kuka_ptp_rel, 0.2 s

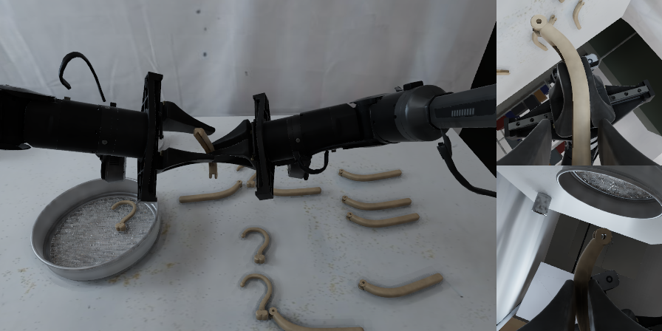R joints 18 118 -77 90 61 36, 398 22 182, 13 94 -31, -93 1 -36, 12. L joints -14 99 -63 -86 56 -24, 370 40 217, 28 -88 -38, 80 -1 60, 31. Camera 2 -16 485, 77 -1 -64, -2 -100 -1

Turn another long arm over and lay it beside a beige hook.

R: PTP_REL {A1 0.02, A2 0.02, A3 0.01, A4 -0.05, A5 0.03, A6 -0.05}
R: GRIP(0.0)
L: PTP_REL {A1 -0.19, A2 0.04, A3 0.00, A4 0.19, A5 -0.37, A6 -0.15}
L: GRIP(0.0)
